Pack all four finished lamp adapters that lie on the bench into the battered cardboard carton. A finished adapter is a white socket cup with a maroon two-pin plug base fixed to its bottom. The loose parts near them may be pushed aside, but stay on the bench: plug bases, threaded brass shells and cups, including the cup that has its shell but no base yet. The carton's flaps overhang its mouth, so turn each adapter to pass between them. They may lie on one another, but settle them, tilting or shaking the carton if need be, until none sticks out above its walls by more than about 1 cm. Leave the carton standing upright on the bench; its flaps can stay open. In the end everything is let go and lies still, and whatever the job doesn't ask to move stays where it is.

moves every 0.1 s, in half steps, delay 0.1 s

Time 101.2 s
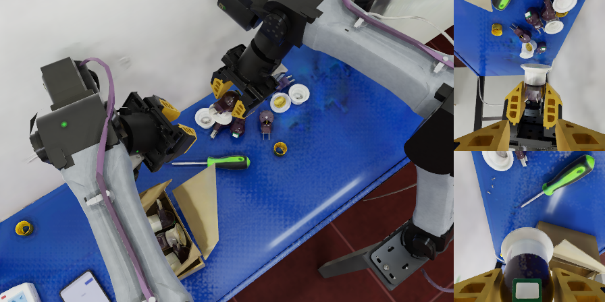C569 R501661334454586476566515426033 L484648316552570549437493577030

R470476488480520509490 L501484542523504502500
R482472496489512509490 L498484540523504502500
R486470498495508509490 L498484537521504504500
R493476502497506506490 L497484535521504504500
R497482506502506504490 L497484535521504504500
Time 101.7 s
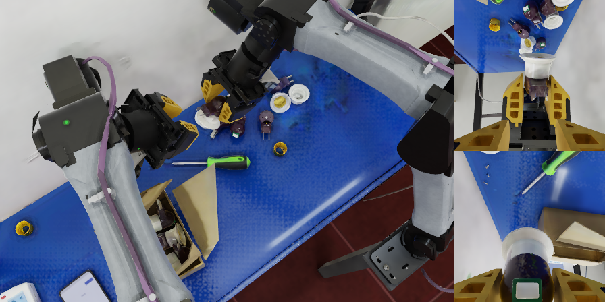C569 R497661332451583473559508420033 L484648318553569550437493577030

R497482506502504504490 L497484535521504504500
R496482504 L497486535521504504500
R497482503 L497486535521504504500
R496482502 L498486534521504504500
R496482502 L497486533521504504500
R496482502 L497486533518504504500
R497482503 L498486531518504504500
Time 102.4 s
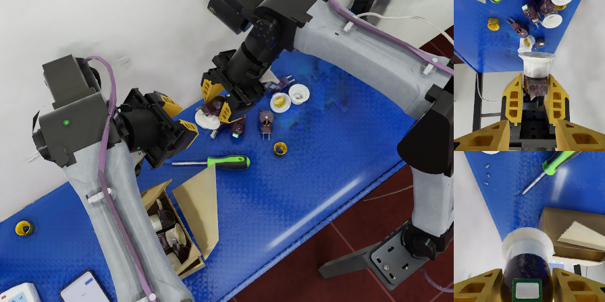C569 R497661332451583473559509420033 L484648318553568550436493577030

R497482503 L498486531518504504500
R496482502 L498486531518504504500
R496482502 L498486531518504504500
R496482502 L498486531518504504500
R496482502 L497488530518504504500
R497482503 L495488526516504504500
R497482503 L495490520513502504500
R496484502 L495492517510502504500
R496484502 L495490514510502504500
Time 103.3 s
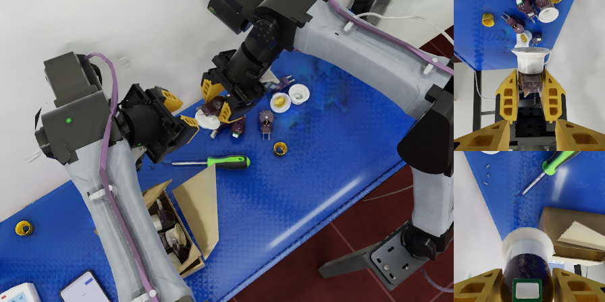C569 R497661332451583473559508419033 L484647320554566552437490577030

R496484502 L495492514510502504500
R497482503 L495490511510502504500
R496484502 L495490511510502504500
R496484502 L495490511510502504500
R497484500 L495492511510502504500
R499484501 L495492511509502505500
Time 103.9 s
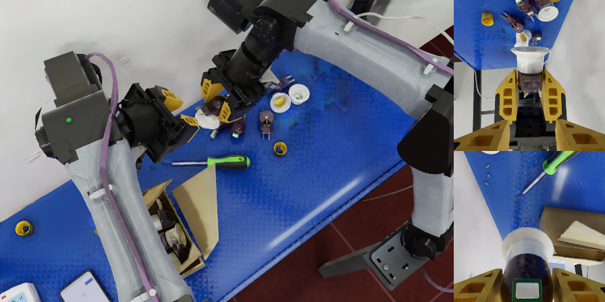C569 R497661332451583473558508419033 L485647321554566553437490577030

R497484503 L496492510507500504500
R497484503 L495494509507500504500
R497484500 L495494509507500504500
R497486500 L496494507507502504500
R497486500 L497494506506502503500
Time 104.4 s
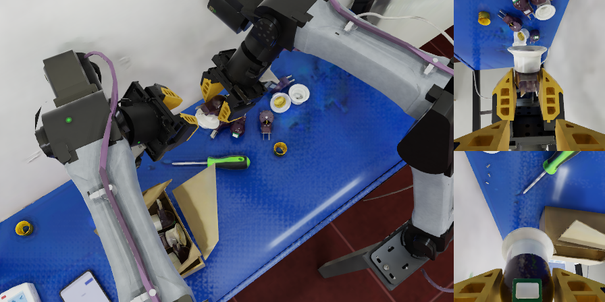C569 R497661333451583473558508419033 L484647321554565553438488577030

R499486501 L497496506
R499486501 L497496506
R499486501 L497496506
R497486500 L496496504504500504500
R497486500 L497496506504500504500
R497486500 L497496506
R499486501 L496496504
R499488501 L496496504
R499488501 L496496504
R499488499 L496496504
R500490500 L499498507504502501517
R500492500 L500502508504502501517
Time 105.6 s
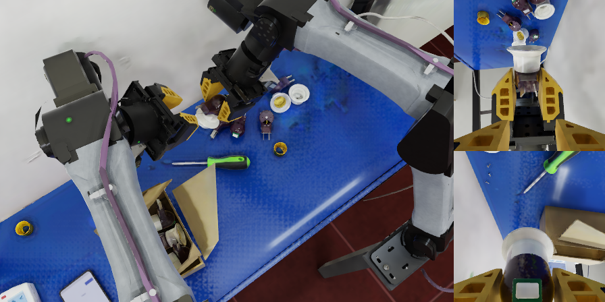C569 R497660333450583473558509419033 L484647322554565554438488577034

R501494499500502500490 L508510515504504498508
R503496500 L515518519507506496500
R504496498 L522528523507510493500
R504496498 L526536525504510490500
R504496498 L526544522503510489500
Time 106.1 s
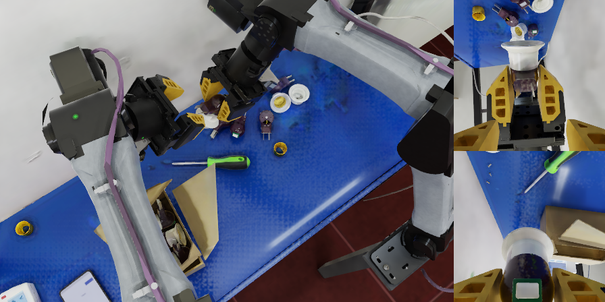C569 R497660333450583474558509419033 L486648325556562555440486579046

R504496498 L526546519501510487500
R504496498 L520536514501506490500
R504496498 L514526511501504493500
R504496498 L509518505500502494500
R504496498 L506516503
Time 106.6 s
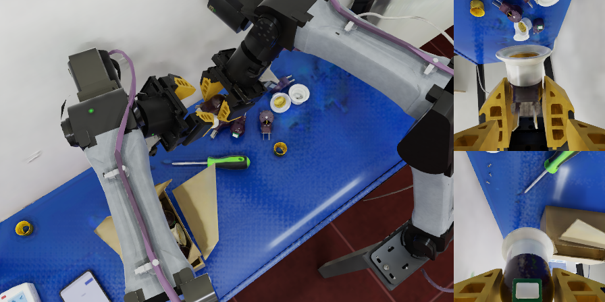C569 R497660333450583474558509419033 L490652328562558553443487581046

R504496498 L507520496496500493500
R504496498 L508522491493500493500
R503496497 L508522491493500493500
R503496497 L507516493494500495500
R503496500 L505516494494500495500
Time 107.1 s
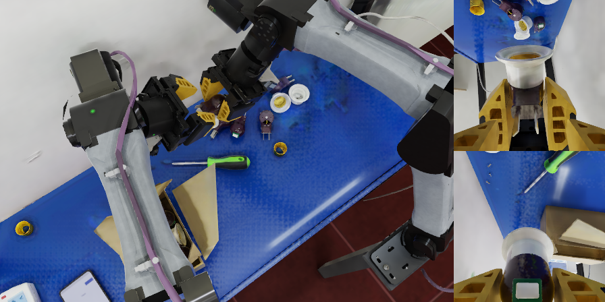C569 R497660333450583474557508418033 L491653328563558553443487581046

R501496499 L505516494496500496500
R503496497 L504516493494500497500
R503496497 L504516493494500497500
R503496500 L504516493494500497500
R501496499 L504516493494500497500
R503496497 L504516493494500497500
R504496498 L504514493494500497500
R504496498 L503508497
R503496497 L501504499
R503496497
R503496500
R503496500
R503496497
R503496497
R503496500
R503496500
R503496497
R503496497
R503496497
R503496500
R501498499 L501500499500500500460
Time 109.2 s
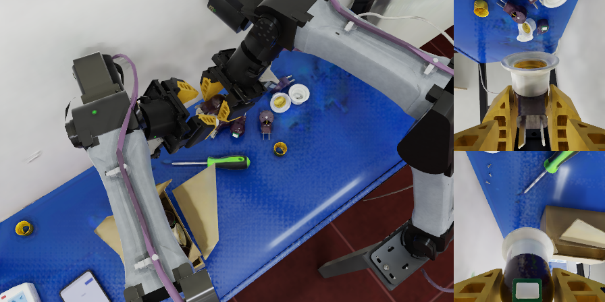C569 R497660333450583474557508418033 L491655328563558551443490582046

R501500499 L500500500500500500460
L500500500500500500476
R500502500 L500500500501500501481
R499500499 L500500500501500501485
L500500500501500501485
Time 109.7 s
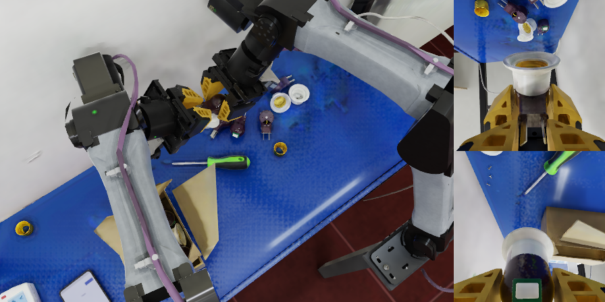C569 R497661333451583474557508418033 L491655328564558551443490582016

L500500500501500501485
hold
R499498499501498501540
R499498499501498501540
R499498499501498501540
R499498499501498501512 L499494501
R500498497500498500506 L497494503
L497494503
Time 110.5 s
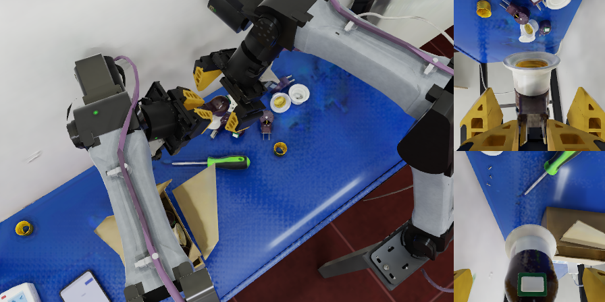C569 R497661333451583474557508418082 L492656327564558550443491582016

L497494503
L497494503
L497494503
R501496499 L497494503
R501496501 L497494503
R510480507 L497494500
R520464511503498503500 L497494500
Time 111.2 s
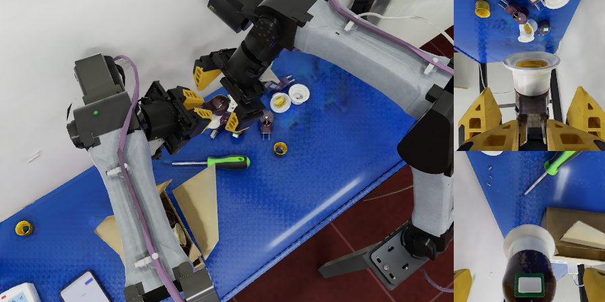C569 R497661333450583474557508418082 L491656327564558551443490582016

R543444521511490505500 L496492493503502508490
R565432531520484505500 L495490487505506515490
R589428534538470506500 L491486466511518535490
R601426532554458507500 L486478448516528553490
R618436526565446501500 L481468424518540569490
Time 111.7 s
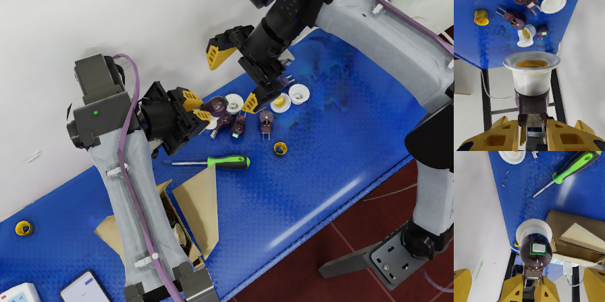C569 R505651340448583480562521424082 L490657327561561550447484584016

R628452525571442495500 L479454406518550577490
R628476519567442484500 L477452393517558582490
R622490516562444478500 L474458388512564583490
R595498510549452477500 L473476381507570580490
R575504505538462478500 L471490376499574579490
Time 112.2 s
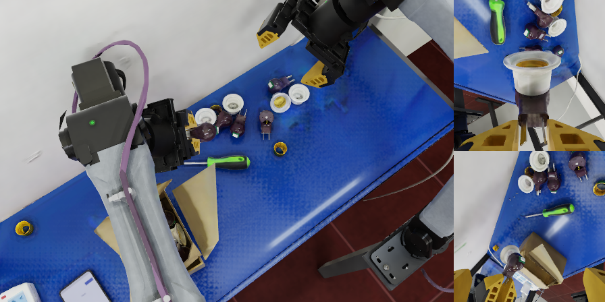C569 R527639344450587499580545460082 L485654314544580542486460591016

R547510503522476482500 L469506372492580575490
R528512502511486486500 L469518366485582571490
R518512504505492489500 L468526365481584567490
R516512504504496490500 L466530367478586564490
R500508511503498497500 L465530368475588559490
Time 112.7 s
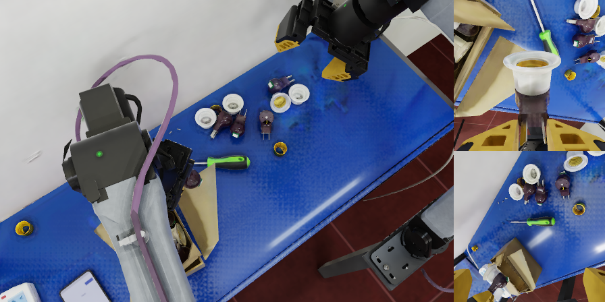C569 R533638344455589503586545476082 L480656296523594524542468585016

R485504516503500503500 L464528372472588556490
R485504516 L466528391473578546490
R486504517 L469528405476568540490
R488506519 L476518436484548529490
R489504517 L479510458491532521490
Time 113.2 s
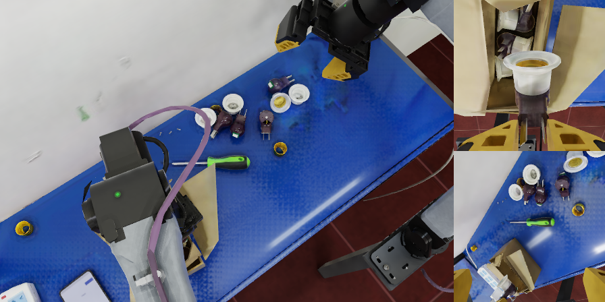C569 R533638344455589503586545477082 L476664278506600504580493559016

R489506517 L482496481498518517490
R489506517 L484490488499512513490
R489506517 L486486489500508511490
R489506517 L488486489500506511490
R489506517 L488486489500504511490
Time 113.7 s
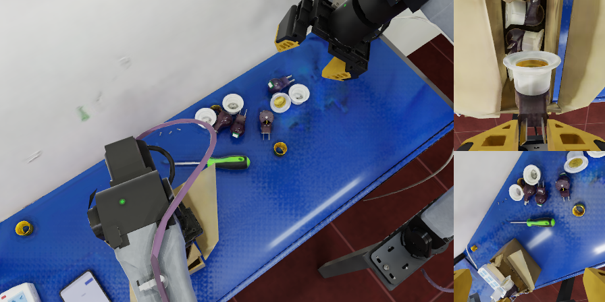C569 R532638344454589504586545477082 L475666276503600501586497552017

R489506517 L488486489500504511490
R489506517 L490486488499504510490
R489506517 L490486488500504508490
R491506516 L490486488500504508490
R492506512 L490486488500504508490
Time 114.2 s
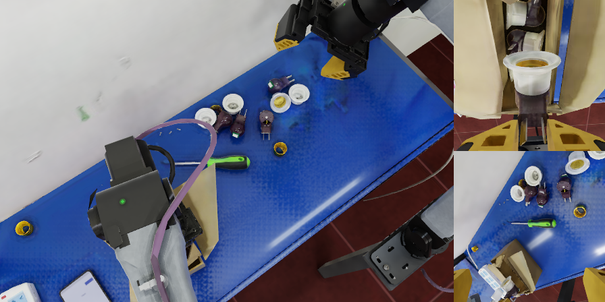C569 R532638345454589504586546477082 L475666276502600501586498551017

R495504509 L490486488500504508490
R496500504 L490486488500504508490
R500498503 L491486489500502508490
L494488489499502507490
L494488489499502507490
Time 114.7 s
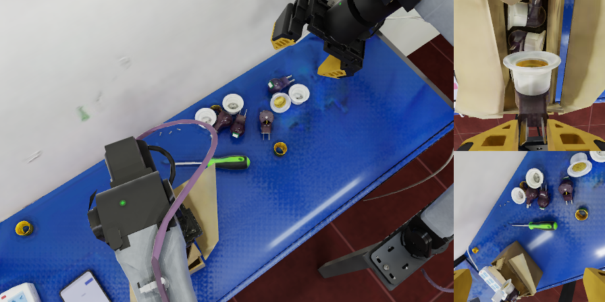C569 R531639346454589504586546477082 L475666276501600501586498550017

L494488489500502506490
L494488489500502506490
L494488489500502506490
L494488489
L494490489
L494490489
L495490490
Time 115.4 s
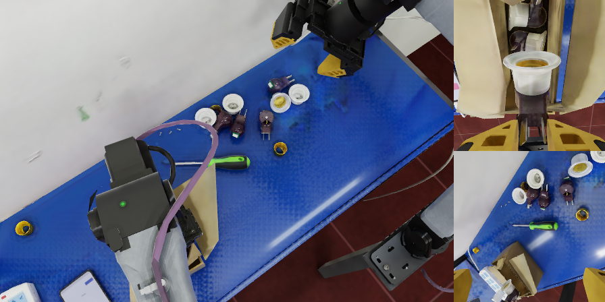C569 R531639346454588505586546477082 L475666276500600502587499550017

L495494490
L495494490
L497494492
L497494492
L497494492
L495494490
L495494490
L497494492
L497496492
L498496493
L498496493
L498498490499498504490
L497500489
L500512486499496507490
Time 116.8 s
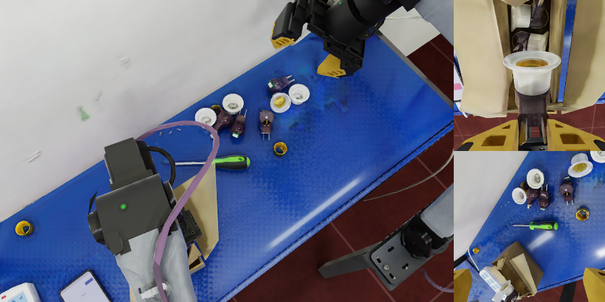C569 R531639346454589505586546477082 L474665275499600502587500550017

L501522487500494508490
L504532487500494506490
L503534491500494503490
L498532493499516499490
L494530492498538496490
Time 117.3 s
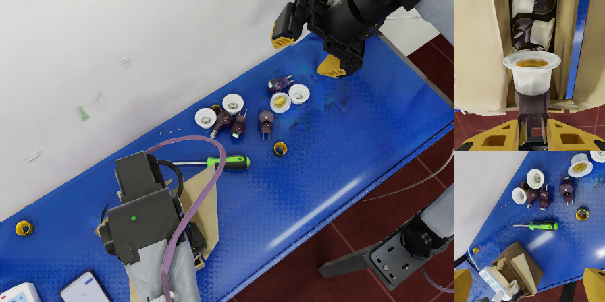C569 R531639346454589505586546477082 L476671271498600499587502549017

L494530486493560490490
L497532477487572485490
L497522480482578481490
L499520480480582478490
L501518484475582474490
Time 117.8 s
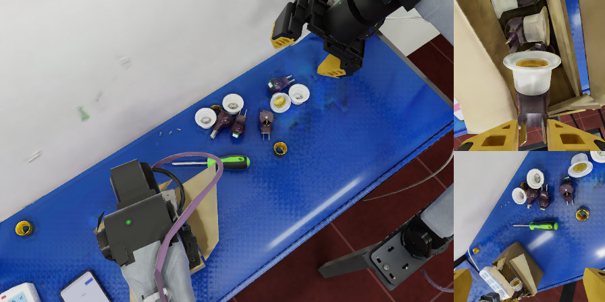C569 R531639346454589505586546477082 L475675270499600495599501515017

L500512486475582471490
L500504489479582467490
L502504486481582462490
L508504483479580458490
L511504483479580455490
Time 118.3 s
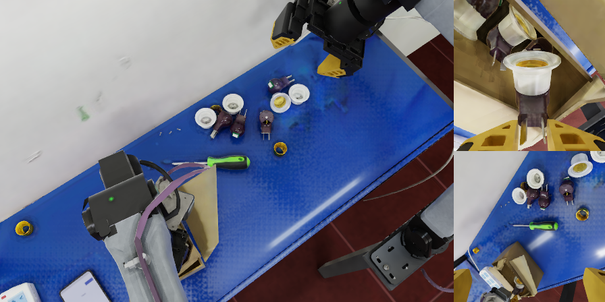C569 R531639346454589505586546477082 L474678272506599485594489466017

L511504488480580451490
L511504494482578450490
L511510497482578450490
L513516498482576450490
L515524490477560454490
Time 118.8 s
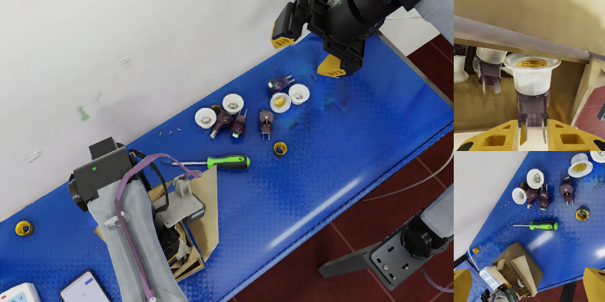C569 R531639346454589505586546477082 L473681275514596474563471428017

L518534484475542457490
L521536478475526465490
L523538475475516471490
L523536472477510475490
L523536470475506477490
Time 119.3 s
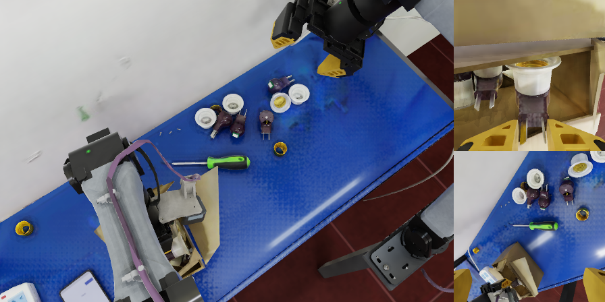C569 R531639346454589505586546477082 L473682277517594469541465416017

L523534470474502478490
L523534470474500478490
L523534470474500481490
L523532470474498481490
L523534470474498481490
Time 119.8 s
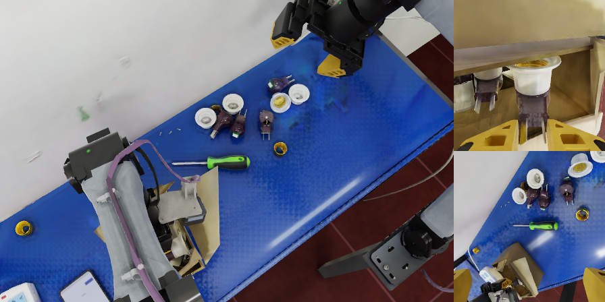C569 R531639346454589505586546477082 L473682277517594469539465415017

L523532470474498481490
L523532470474498481490
L523532470474498481490
L522532468474498481490
L522532468474498481490
L522532468474498481490
L500500500500500500490
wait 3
L500502500
L499504501
L495504506497496497490
L493506510496492496490
L492510514494492495490
L493516516490492493490
L496520510488492492490
L497520506488492492490
